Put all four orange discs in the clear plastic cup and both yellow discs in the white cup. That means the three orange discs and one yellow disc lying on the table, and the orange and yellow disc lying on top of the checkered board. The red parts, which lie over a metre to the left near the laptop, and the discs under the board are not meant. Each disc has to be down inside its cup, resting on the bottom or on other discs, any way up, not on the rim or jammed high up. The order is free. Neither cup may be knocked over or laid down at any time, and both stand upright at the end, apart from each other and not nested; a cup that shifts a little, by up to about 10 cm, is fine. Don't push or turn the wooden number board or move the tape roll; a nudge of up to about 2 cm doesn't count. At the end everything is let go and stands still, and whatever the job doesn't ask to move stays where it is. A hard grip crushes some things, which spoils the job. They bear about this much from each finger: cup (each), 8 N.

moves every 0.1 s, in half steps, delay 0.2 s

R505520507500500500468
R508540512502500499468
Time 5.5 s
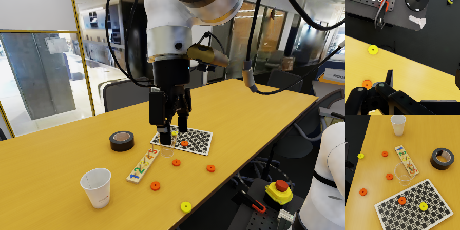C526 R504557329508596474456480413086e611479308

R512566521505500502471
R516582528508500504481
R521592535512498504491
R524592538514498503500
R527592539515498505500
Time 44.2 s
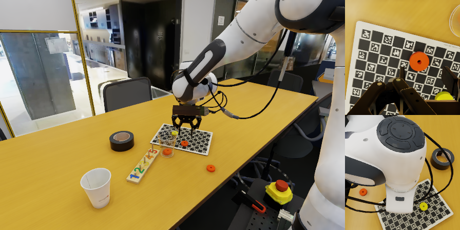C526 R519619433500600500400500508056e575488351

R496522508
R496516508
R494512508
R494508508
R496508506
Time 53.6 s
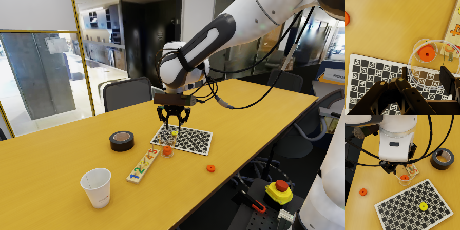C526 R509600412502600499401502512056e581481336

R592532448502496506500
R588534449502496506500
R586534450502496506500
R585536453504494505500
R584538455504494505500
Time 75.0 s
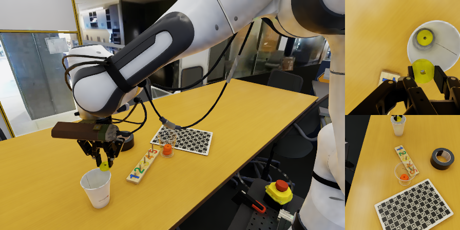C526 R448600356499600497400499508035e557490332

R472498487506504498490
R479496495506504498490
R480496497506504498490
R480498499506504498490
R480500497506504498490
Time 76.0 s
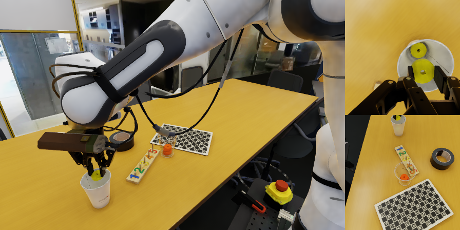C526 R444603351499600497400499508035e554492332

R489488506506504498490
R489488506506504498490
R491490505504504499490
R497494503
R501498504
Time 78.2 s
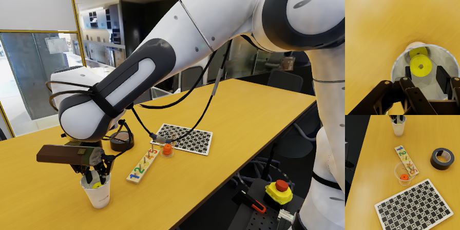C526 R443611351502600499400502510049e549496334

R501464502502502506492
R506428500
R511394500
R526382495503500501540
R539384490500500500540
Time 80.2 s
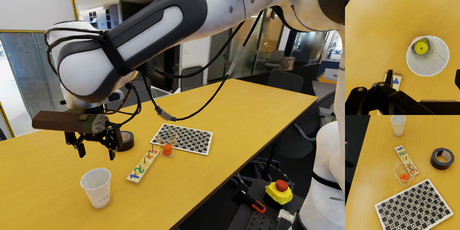C526 R449588350500600500401500510087e562487329

R495502504
R494502502
R494502502
R494502500
R494502500
R494502500
R494502500
R496502499
R496502499
R496502499
R497502499
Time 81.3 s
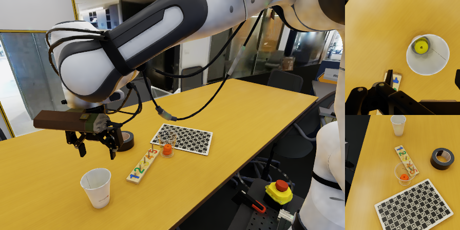C526 R449588350500600500401500510087e562487329

R497502499
hold
hold
hold
hold
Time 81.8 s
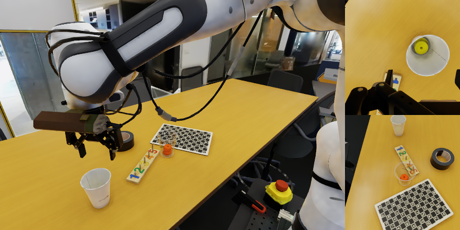C526 R448588350500600500401500510087e561487329

done
